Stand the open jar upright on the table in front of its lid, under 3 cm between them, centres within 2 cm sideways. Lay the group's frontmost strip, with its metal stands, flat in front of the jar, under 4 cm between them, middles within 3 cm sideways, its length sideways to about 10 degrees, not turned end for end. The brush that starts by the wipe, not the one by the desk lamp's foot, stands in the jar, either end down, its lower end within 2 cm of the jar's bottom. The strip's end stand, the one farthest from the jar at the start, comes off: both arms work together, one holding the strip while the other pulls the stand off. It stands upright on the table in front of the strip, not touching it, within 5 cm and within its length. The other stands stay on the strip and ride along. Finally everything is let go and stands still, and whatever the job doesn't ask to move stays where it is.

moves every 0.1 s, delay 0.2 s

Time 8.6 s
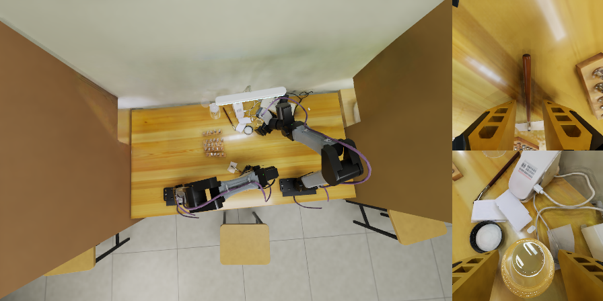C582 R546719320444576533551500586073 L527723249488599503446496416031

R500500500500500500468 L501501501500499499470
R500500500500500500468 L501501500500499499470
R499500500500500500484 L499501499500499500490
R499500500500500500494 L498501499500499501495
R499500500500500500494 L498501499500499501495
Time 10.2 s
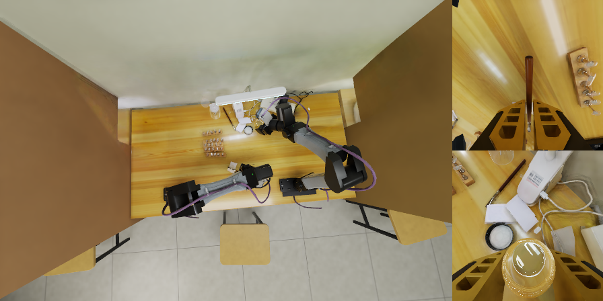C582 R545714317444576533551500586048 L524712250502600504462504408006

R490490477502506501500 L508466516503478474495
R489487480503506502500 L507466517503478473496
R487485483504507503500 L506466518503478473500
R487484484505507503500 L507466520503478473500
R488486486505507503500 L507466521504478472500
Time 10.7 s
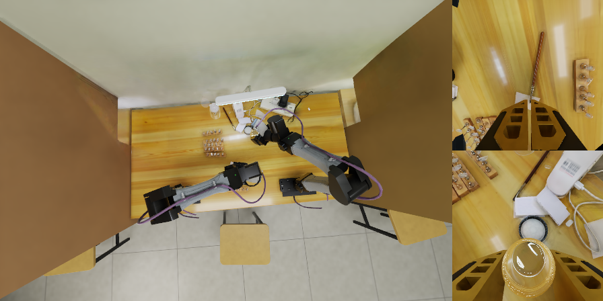C582 R539715303447579531552502586048 L521705253523597509488512401000

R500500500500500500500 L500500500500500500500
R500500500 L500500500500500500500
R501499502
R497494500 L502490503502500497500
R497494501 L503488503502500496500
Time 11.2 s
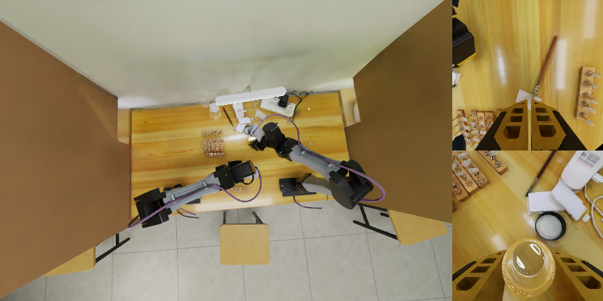C582 R536716296449580531554502584048 L519704256532594513505512401000

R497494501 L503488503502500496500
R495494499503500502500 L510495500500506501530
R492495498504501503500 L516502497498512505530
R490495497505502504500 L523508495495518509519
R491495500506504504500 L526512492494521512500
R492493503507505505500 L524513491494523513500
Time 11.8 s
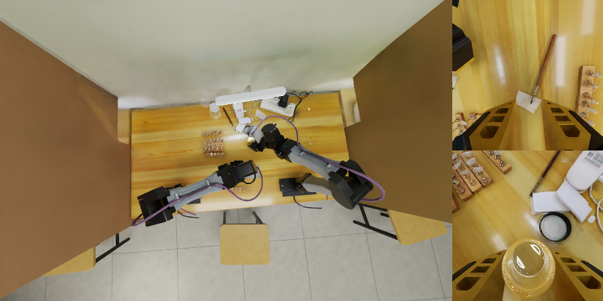C582 R535717294448580531553502585048 L520706256528595510500510401029

R493492506507506505500 L520512490494522512500
R495492507506505504500 L511507492495517509500
R496491508506504504500 L505506494497511505500
R497493508505503503500 L502506496498507502500
R498494506504503502500 L503507497499505501500
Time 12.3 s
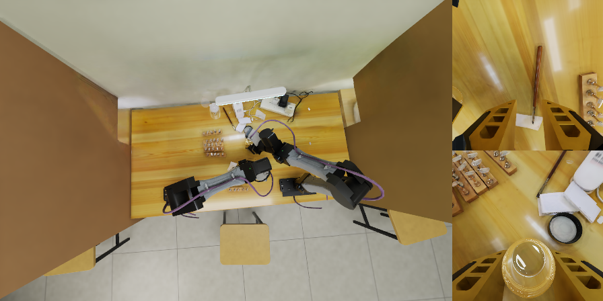C582 R532718292447578534554501584048 L529713254515599499478502402029

R498495506503502502500 L504509498499504501500
R499496505503502502500 L504509498499503500500
R499497505503502502500 L504509498
R500499505502502501500 L504510499
R500499505 L504512499
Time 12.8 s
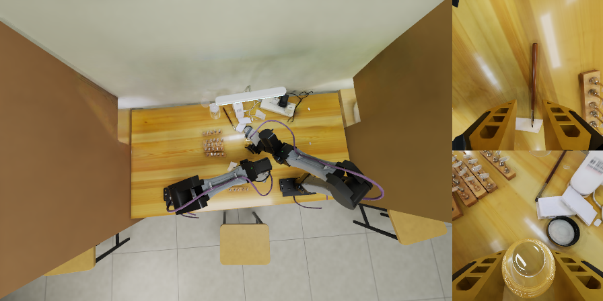C582 R532717293446576536555500583048 L529716253512599496474500403029

R500499505 L503511499
R500498505502502501500 L503507499
R499497505502502501500 L503504499
R500497505502502501500 L503503499
R500498504 L502503499
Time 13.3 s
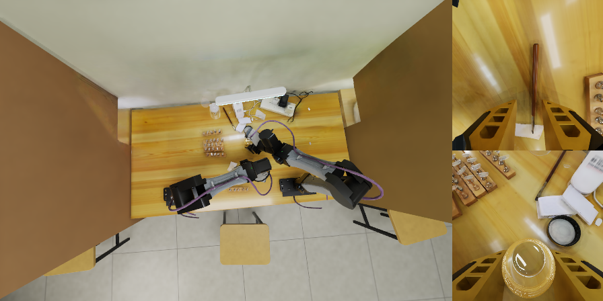C582 R532718293446576536556500583048 L529719253512599496474499403029

R500498504 L502503498
R500499503 L501502499
hold
hold
hold
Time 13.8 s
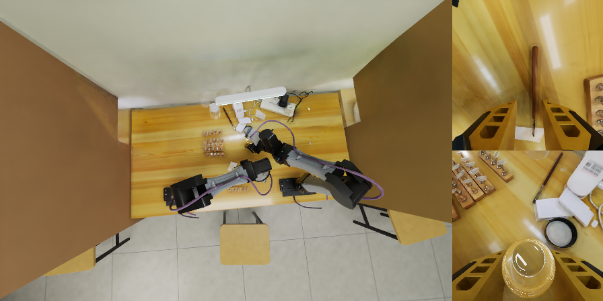C582 R531717294446575538557499582048 L530719253513599496472499404029

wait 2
R501501500 L498502498500499501500
R501502499 L496504497499499503500
R501503499 L494506495498499504500
R501502500 L494505496498499504500
R501502500499500499500 L495506497499498502500
R501502500 L496507498
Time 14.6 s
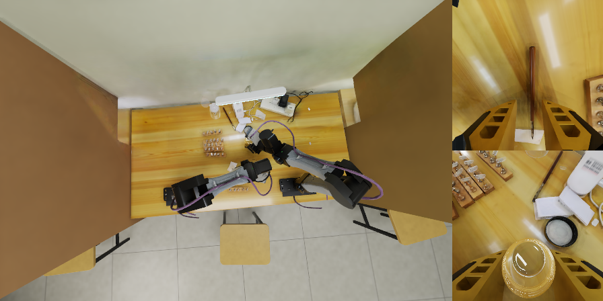C582 R532718294446575538557499582048 L530721252511599495472498404029

L496506498
L498503499
L500501500
hold
hold
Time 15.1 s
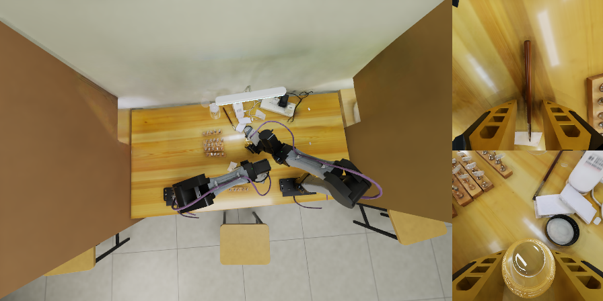C582 R532719294447576538557499582048 L528723251509599494471497404029

R500500500499500500519 L500501500500498500471
R500500500500500500519 L500501500500498500471
R500500500500500500512 L500501500500498501490
hold
hold
hold
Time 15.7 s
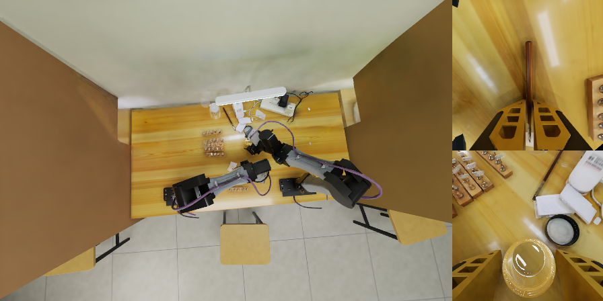C582 R532719294447576538557499582066 L529723251510599494472497404005

hold
hold
L500489500
L500478500
L500469503501498497496
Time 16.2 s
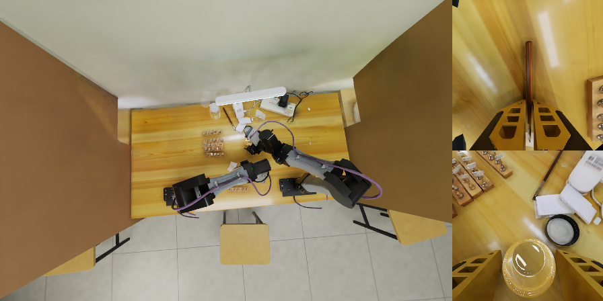C582 R532719294447576538557499582066 L529723251510599494473497404005

L499461506502496494496
L497458510503491488496
L496454514505488482496
R505490496 L494456516505485479496
R510480493 L495462519505483477496
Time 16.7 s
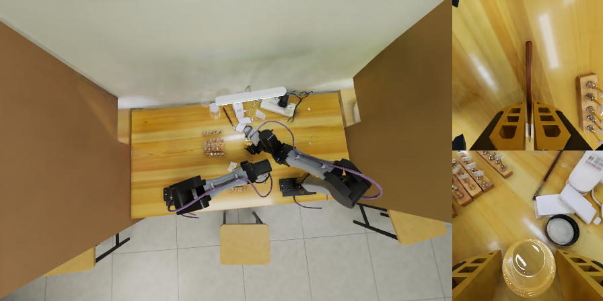C582 R532719294447576538557499582066 L529718251511599494475497403005

R519472485500497500500 L500464520506483476496
R527468479500493500500 L503464521506483474496
R534483471499486500500 L505462523507483473496
R537502462497479498500 L506461525507482472496
R536514456495474497500 L507461527508482472496
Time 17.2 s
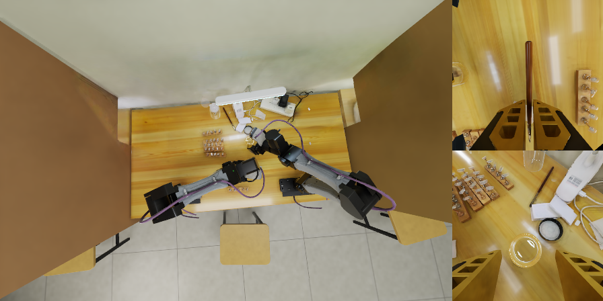C582 R535710293445573541557498582066 L523709255530595503494505400005

R532513453496470499500 L507462528508482472496
R528507453497468501500 L507462530509482472496
R527506451498467503500 L507462532510481472496
R516504459497474503500 L507461534511481471496
R506504465497480503500 L507460536511481471496
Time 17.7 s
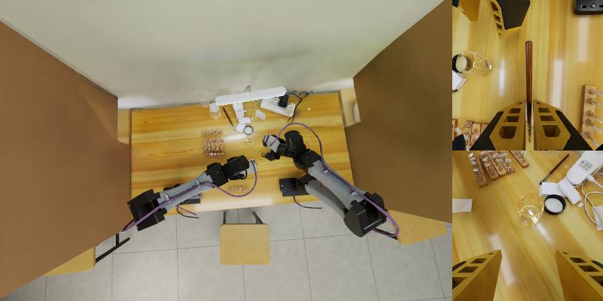C582 R552710284438573527537497593066 L521702261552584516518507402005

R498502473497486503500 L506459539512480471496
R497500479497490503500 L506457540512479470496
R498500482496493502500 L505456539513480471495
R498499484496495502500 L504456537513482473496
R499500488497496502500 L504455534513484475496
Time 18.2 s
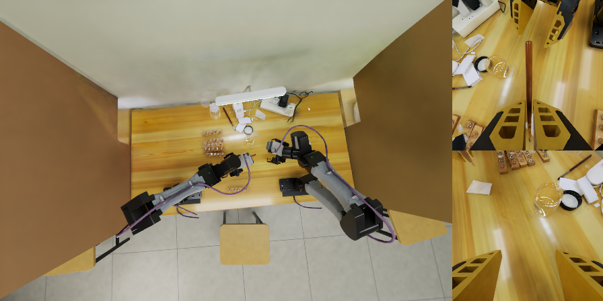C582 R555711278434573517522497598066 L521700269565570530538504408006

R499500491498498501500 L503458527512487479496
R500501495 L502459525511488481496
R500501498 L500462524510489483496
L499464524510489483496
L497466524510489483496
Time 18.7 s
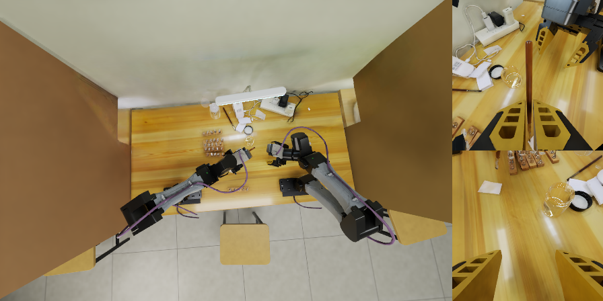C582 R555711275432572513518500598066 L522697274570558541550502413006

L497467523510488484496
L497468521509489485496
L498470518509491488496
L497473516508493490496
L497476514507494492496
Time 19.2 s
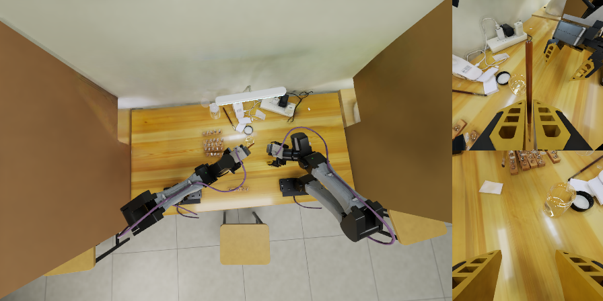C582 R554711274432572512518500598066 L522693278573549549556498417006

L496478513507494492496
L496478513507494493496
L497480511506495493496
L499481508505497494496
L499485504504499496496
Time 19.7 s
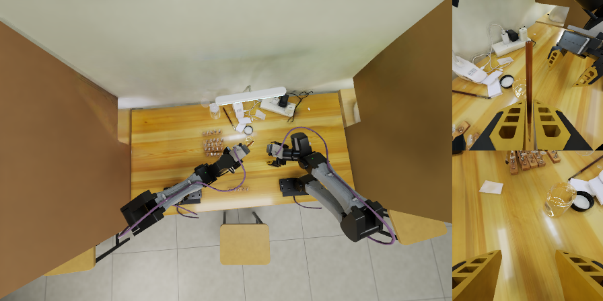C582 R554711274432572512518500598066 L522691280572545553559498420006

L500490501502500497496
L500496500
hold
L500503499
L500502499
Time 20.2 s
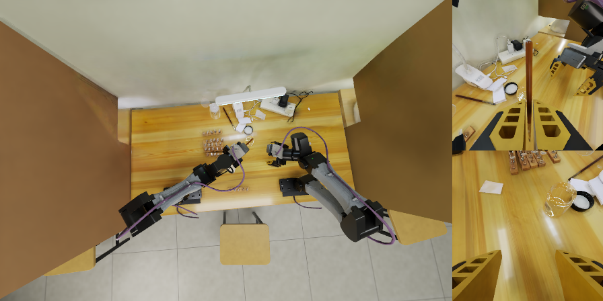C582 R554711274432572512518500598066 L521687282573539556561498421006

L500502498
L500502498
L500502498
L500502499
L500502499
L500502499
L500502499
L500502499
hold
L500502499
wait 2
L508501508
L517501518
L527499528
L536491535
L539484533503502497496
L540485533504502496496
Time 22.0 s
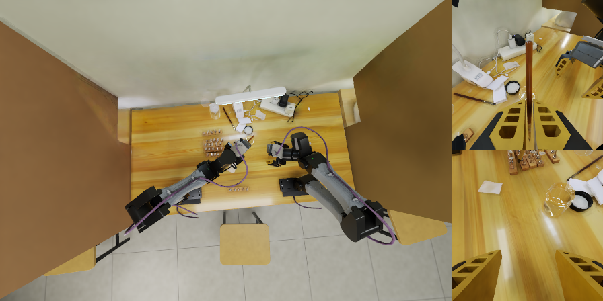C582 R554711275432572513518499598066 L524690287570543556563499422006

L540489533503503496496
L531491526503503497496
L523500519503503496496
L518508512503503496496
L516517508503503496496
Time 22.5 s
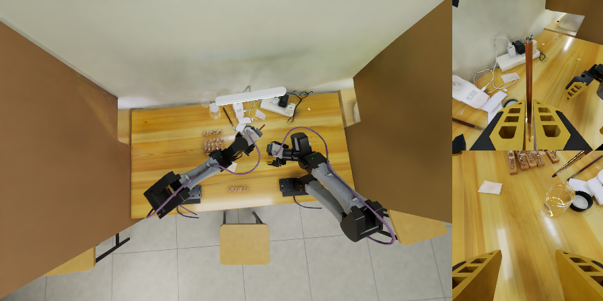C582 R554711275432572513518499598066 L535690298570543557563499423006

L512519506503502497496
L509510504504502496496
L505510501504502496496
L504511500503502497496
L503514499502502498496
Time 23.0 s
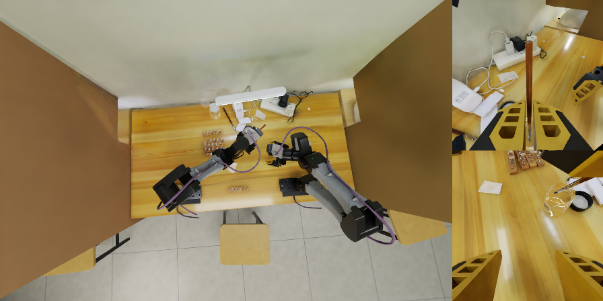C582 R554711275432572513518499598066 L537697300570543556563499422006

L504511499502502498496
L504510499502502498496
L504509500502502498496
L503510499502502498496
L503512499
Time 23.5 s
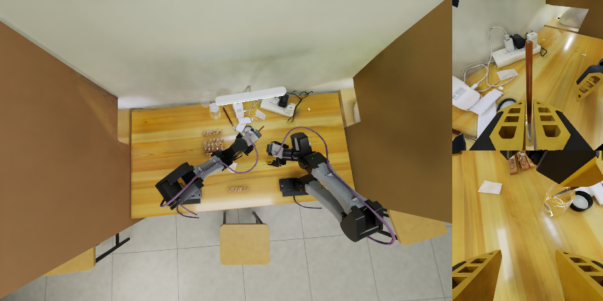C582 R554711275432572513518499598066 L537700299571541557563499422006

L503512498
L503510499
L504507500
L505504500
L505504500
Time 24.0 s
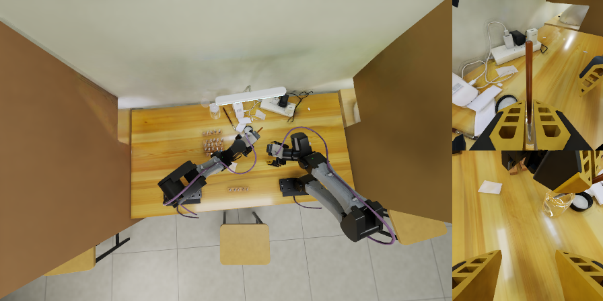C582 R554711275432572513518500598066 L536703299571541557563499422006

L504504500
L504505500
L504504499
L503502499
L502499499
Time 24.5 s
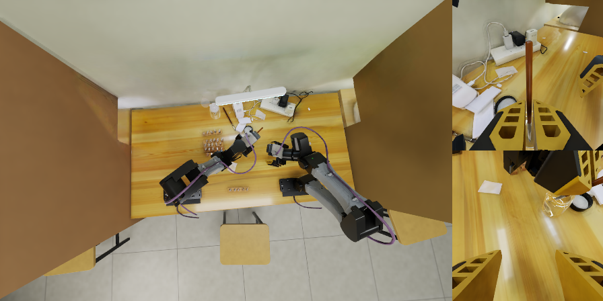C582 R554711275432572513518500598066 L536704299572540557563499422006

hold
hold
hold
hold
R500500500500500500468 L500501500499500501526
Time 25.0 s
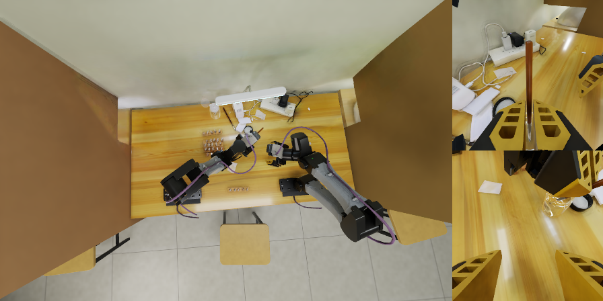C582 R554711275432572513518500598066 L537704299573539557562499421006

R500500500499500500468 L500501500499500501526
R500500500500500500484 L500501500499500501518
hold
hold
hold
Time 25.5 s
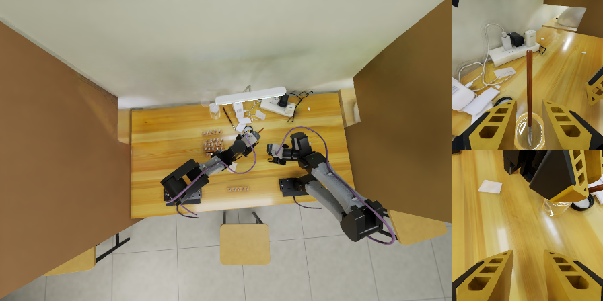C582 R554711274432573513518500598035 L537704299573539556562499421030

L491496493
L482491485
L469488479499503502500
L463482477500507502500
L464480480500509502500
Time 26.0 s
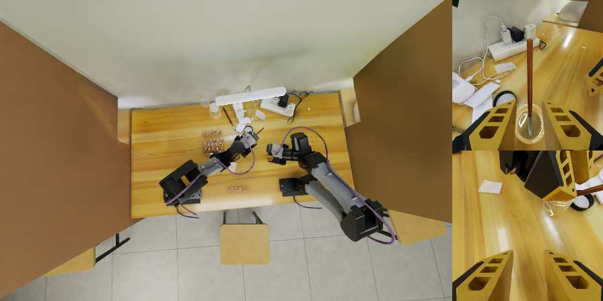C582 R554711274432573513518500598035 L534706296572542555561499421030

L463487481499510504500
L462494477497513507500
L462499475496514508500
R490499499500499501500 L460501474496515509500
R480499498500498501500 L459504473495516509500
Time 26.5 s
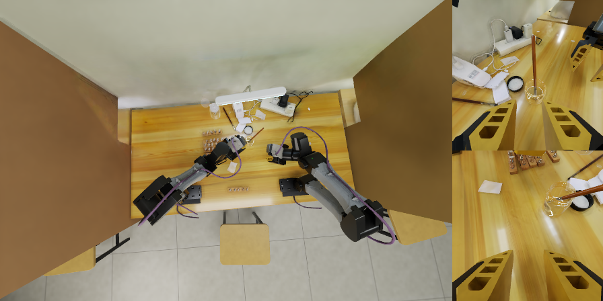C582 R554711275432572513518500598035 L520699291575544549555500417030

R473500498 L459507472495517510500
R467501500499500500500 L459509472494517510500
R462502503499501499500 L460511471494518510500
R457500506500502500500 L460512471493518509500
R466494512503504501500 L473508474494515506500
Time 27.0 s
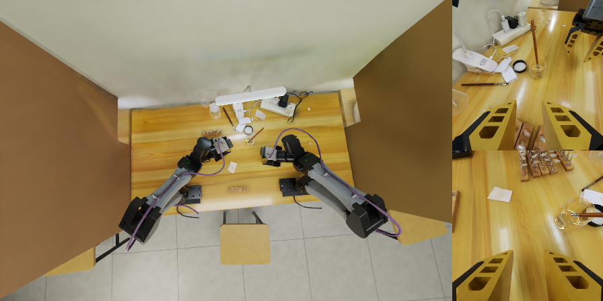C582 R547711271431572508512500599035 L504697287576552538543503410030

R462489518505504503500 L475503476495516505500
R458489518505503503500 L474497480497516504500
R450492515504501503500 L467494483498517504500
R460492514503502503500 L475494483498514503500
R459492516504502503500 L476498478496516503500
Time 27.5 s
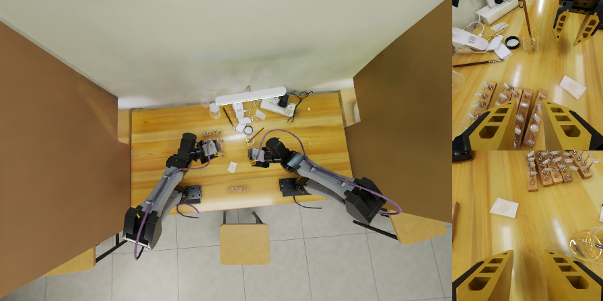C582 R532714269433574503507503600035 L488702282574563523530500405030

R456493517503502503500 L473501476494517504500
R451495515503500503500 L468501477494516504500
R460495514503501503500 L475499478495514502500
R465495514503501503500 L490497477495512500500
R468496513503501503500 L500495480496509498500
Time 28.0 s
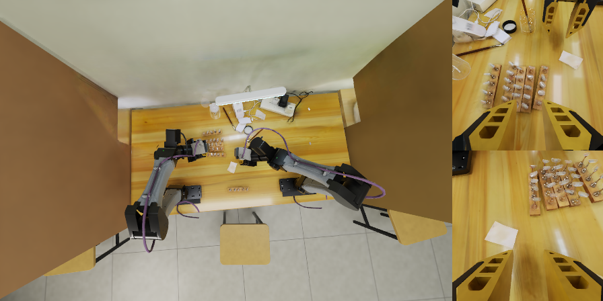C582 R518714270433574501505502600035 L475702281571569515519501402030

R469497512503501502500 L504493485496506497500
R472498511503501502500 L503492489496503496500
R476497510503501502500 L503492491496501496500
R479498510502501502500 L503492492496501496500
R482498510 L503493494496500497500
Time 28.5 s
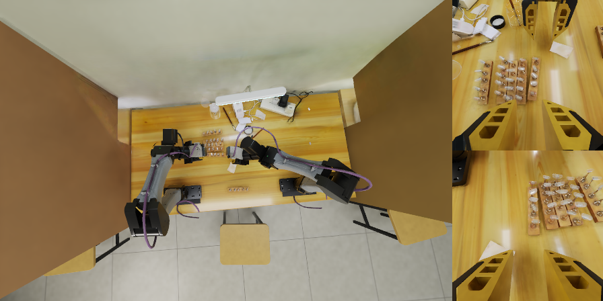C582 R508714272432574501503502600035 L472703278570571507509501400030

R482498510 L502495495497500498500
R482498509 L501498496497500499500
R482498508502500501500 L500500497
R485499508 L500500499
R488500508
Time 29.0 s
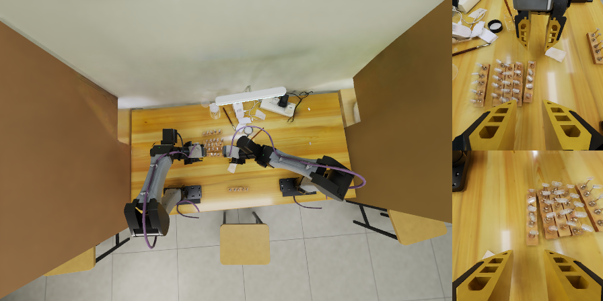C582 R503714273432573500502502600035 L473701276572569504508497400030

R491501507
R492501506
R492500506
R492500506
R492500507
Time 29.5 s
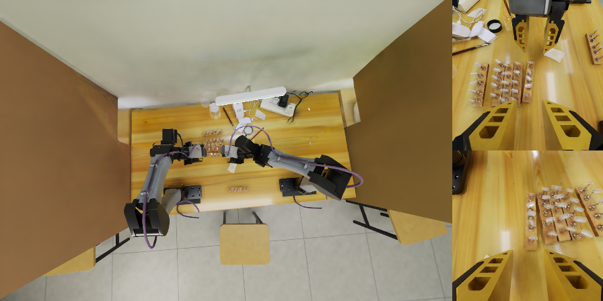C582 R502714273432573500502501600035 L473701276572569504508496400030

R494500505
R497500504
R498500502
R498499502
hold
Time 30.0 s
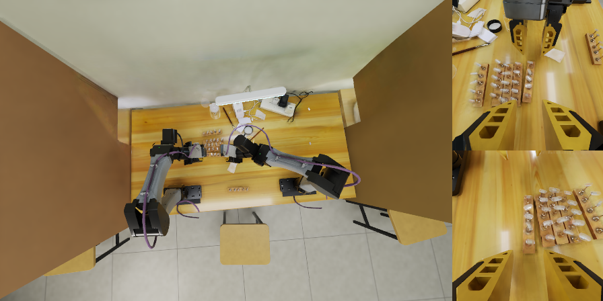C582 R500714274432573501503500600035 L473701276572569504508497400030

hold
hold
hold
hold
R500508499
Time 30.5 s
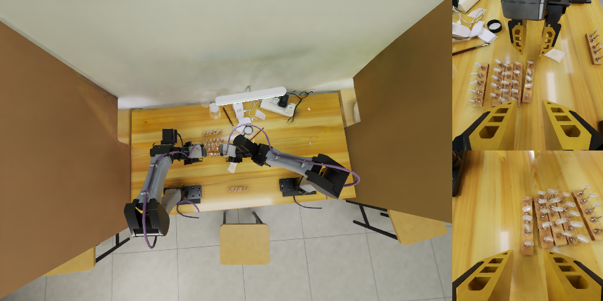C582 R500714275432573502503500600035 L473701276572569504508496400030

R500513498
R500518497
R502516496
R505516495
R507517495
R508518495
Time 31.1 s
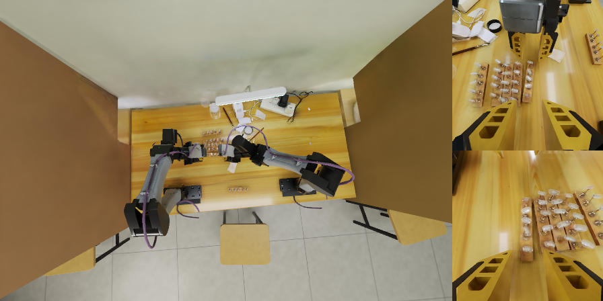C582 R498716275430572502502499600035 L473701276572569504508496400030

R508519495
R508518495
R508517495
R508514495
R508512495
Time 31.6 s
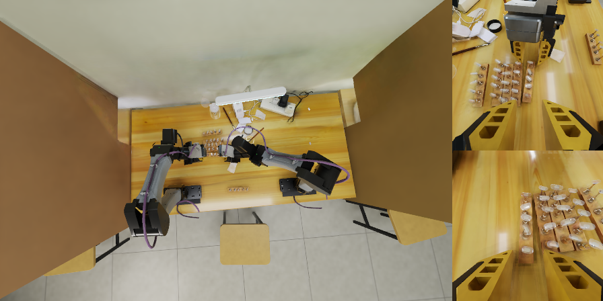C582 R498719275430571503502498600035 L473701276572569504508497400030

R509510495
R509510494
R509511494498500497500
R510511494498500497500
R508509495
